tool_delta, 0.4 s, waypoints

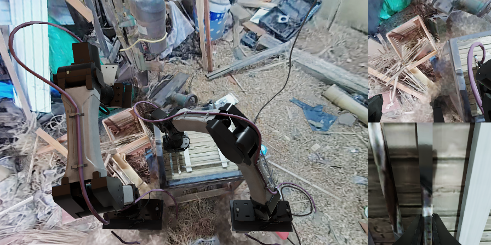R -39 853 395, -1 100 0, 99 1 15, 7. L -227 554 434, 1 89 46, 100 0 -2, 90. Camera 869, -1 85 53, 100 1 0

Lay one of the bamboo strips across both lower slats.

R503494462500500494493 L500500500
